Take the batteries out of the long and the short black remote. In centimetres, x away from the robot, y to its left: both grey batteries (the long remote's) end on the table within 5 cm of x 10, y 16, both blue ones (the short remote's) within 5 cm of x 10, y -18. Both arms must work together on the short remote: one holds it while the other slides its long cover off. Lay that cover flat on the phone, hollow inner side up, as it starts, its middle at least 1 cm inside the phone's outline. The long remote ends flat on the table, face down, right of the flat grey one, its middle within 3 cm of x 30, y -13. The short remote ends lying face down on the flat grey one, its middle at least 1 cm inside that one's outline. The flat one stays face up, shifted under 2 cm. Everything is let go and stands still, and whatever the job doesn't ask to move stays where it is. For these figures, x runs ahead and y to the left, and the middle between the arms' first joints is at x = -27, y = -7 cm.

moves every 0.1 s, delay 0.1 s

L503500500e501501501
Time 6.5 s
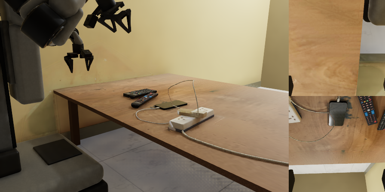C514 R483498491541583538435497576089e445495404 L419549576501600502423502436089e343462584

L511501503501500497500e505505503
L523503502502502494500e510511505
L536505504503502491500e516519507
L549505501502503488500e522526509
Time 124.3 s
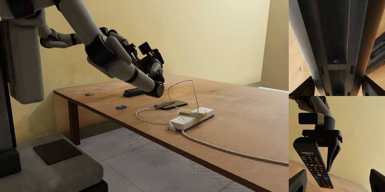C514 R502523545461466586584449518064e470512448 L490541588545585473412548504046e380505581

R512492464 L510514492511508502490
R510497476 L508508491506505501490
R502499491 L509511493508506502490
R498499500 L511518491513510503490
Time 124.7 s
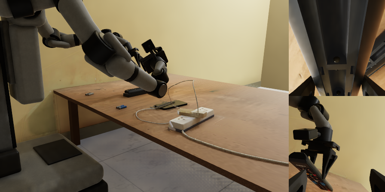C514 R506520535462467586584450518064e470510441 L493547585540589480412544517046e385504579

L514521486516512504490
L515522482515513504490
L515520486515512503490
L515521487515512503490
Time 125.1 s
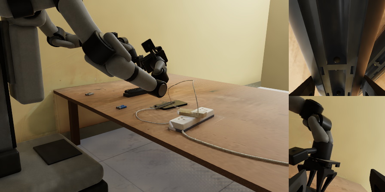C514 R506520535462467586584449518064e470510441 L497558581532595496414531541046e393503576

L515521485515513503490
L515521484515513504490
L515521485516512504490
L516520485516512503490
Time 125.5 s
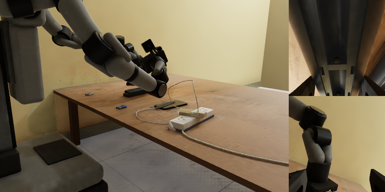C514 R506520535462466586584450518064e470510441 L502568576527595512422515560046e402502570

L511511488509508502490
L508509491506506502490
L507512495507506502490
L506512495506505502490
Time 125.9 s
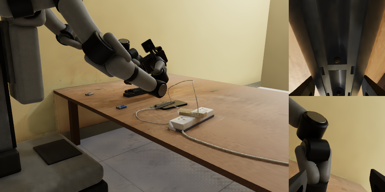C514 R506520535462466586584450518064e470510441 L506574573526594522428504569046e408501565

L504510493503504501490
L503509496
L501511499502501501490
L500508499
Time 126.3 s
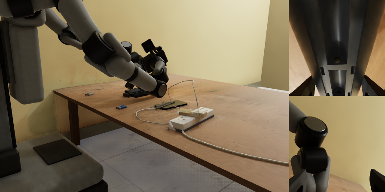C514 R506520535462466586584450518064e470510441 L507578572526593524430501572046e412500562

L501505498
L500506499
L500507499
L499507499
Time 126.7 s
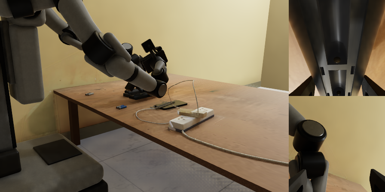C514 R506520535462466586584450518064e470510441 L507580571526594524431500572046e413500560

L500506499
L500506499
L500504500
L500502500
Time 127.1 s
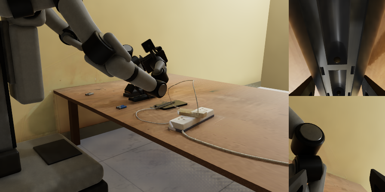C514 R506520535462466586584450518064e470510441 L507582571525594524432500573046e414500559

hold
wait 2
L501502500
L501505500
L500504500500500499521
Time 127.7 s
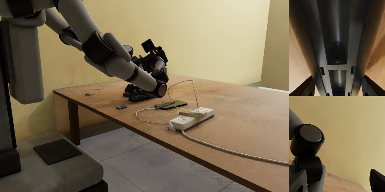C514 R506520535462466586584450518064e470510441 L507583571525594525431500573046e414500559

L499503499500500500521
L498502500499499500519
hold
L498502499
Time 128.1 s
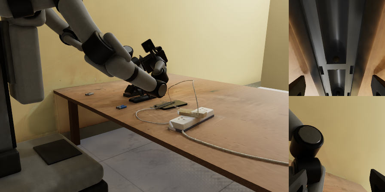C514 R506520535462466586584450518064e470510441 L507583571526593525431500572064e414501559

L498502499
L499501499
L494482496
L489464494
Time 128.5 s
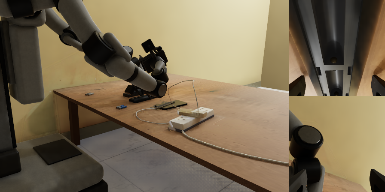C514 R506520535462466586584450518064e470510441 L506581571526593526431499572064e411501562

L482456495
L478457503
L473460507
L470462504
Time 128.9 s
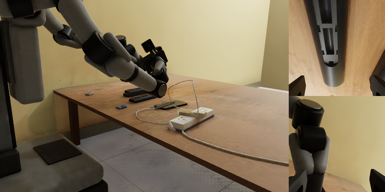C514 R506520535462466586584450518064e470510441 L500565570527593525431501572065e402501570

L481477503
L492493502
L497501497
L498502496
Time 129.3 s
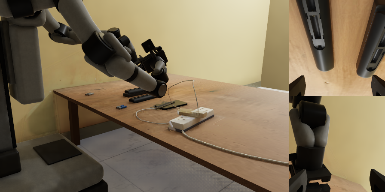C514 R506520535462466586584450518064e470510441 L495556572528592526431500572065e395498576

L498502496
L498502496
L498501497
L499501498
hold
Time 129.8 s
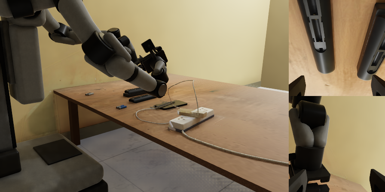C514 R506520535462466586584450518064e470510441 L495557571527593525431501572065e395498576

hold
hold
hold
hold
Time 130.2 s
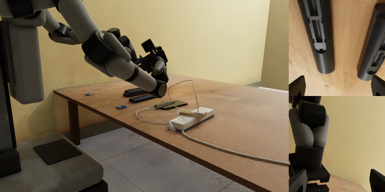C514 R506520535462466586584450518064e470510441 L495557571527593525431501572065e395498576

hold
hold
hold
hold
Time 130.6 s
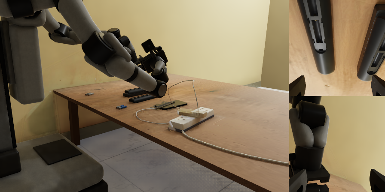C514 R506520535462466586584450518064e470510441 L495557571527593525431501572065e395498576

hold
hold
hold
hold
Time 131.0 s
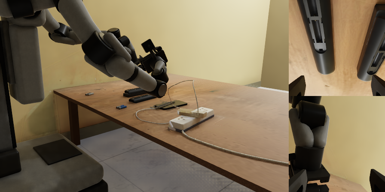C514 R506520535462466586584450518064e470510441 L495557571527593525431501572065e395498576

done
